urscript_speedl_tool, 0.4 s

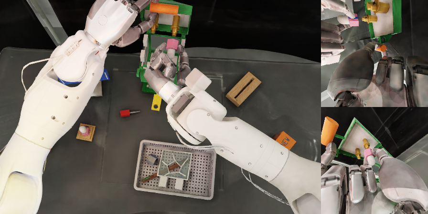R 31 673 376, 18 -2 98, 98 -5 -19, 26, tips -47 -76 198, -45 -112 198, -25 -77 96, -5 -80 91, 13 -87 82. L -13 572 422, 70 39 59, 7 -87 49, 17, tips -42 82 193, -43 109 194, -25 77 98, -4 79 93, 14 85 83. Camera 950, 0 95 30, 100 0 0

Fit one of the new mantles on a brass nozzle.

speedl(in_tool([-0.001, 0.000, 0.009, 0.01, 0.00, 0.00]), a=5) # right
rq_move(227) # right
set_thumb([0.000, 0.000, 0.000]) # right
set_index([0.000, 0.000, 0.000]) # right
set_middle([0.000, 0.000, 0.000]) # right
set_ring([0.000, 0.000, 0.000]) # right
set_little([0.000, 0.000, 0.000]) # right
speedl(in_tool([0.000, 0.000, 0.000, 0.00, 0.00, 0.00]), a=5) # left
rq_move(255) # left
set_thumb([0.000, 0.000, 0.000]) # left
set_index([0.000, 0.000, 0.000]) # left
set_middle([0.000, 0.000, 0.000]) # left
set_ring([0.000, 0.000, 0.000]) # left
set_little([0.000, 0.000, 0.000]) # left
